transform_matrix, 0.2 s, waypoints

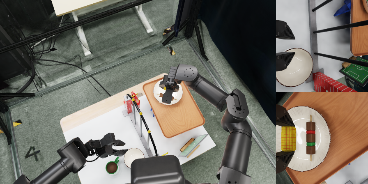R 595 -183 176, 24 -10 -97, 42 91 1, 56. L 291 115 110, 13 -61 -78, -97 -24 3, 29. Camera 17 39 1359, 44 -3 -90, -11 -99 -2
right matrix: -0.877 0.416 0.240 0.595 0.404 0.909 -0.098 -0.183 -0.259 0.011 -0.966 0.176; gripper: 0.056
left matrix: 0.203 -0.971 0.126 0.291 -0.754 -0.237 -0.613 0.115 0.625 0.029 -0.780 0.110; gripper: 0.029

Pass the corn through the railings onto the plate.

right matrix: -0.880 0.412 0.238 0.595 0.399 0.911 -0.102 -0.184 -0.259 0.005 -0.966 0.172; gripper: 0.015
left matrix: 0.290 -0.949 0.123 0.284 -0.719 -0.301 -0.626 0.118 0.631 0.093 -0.770 0.105; gripper: 0.028
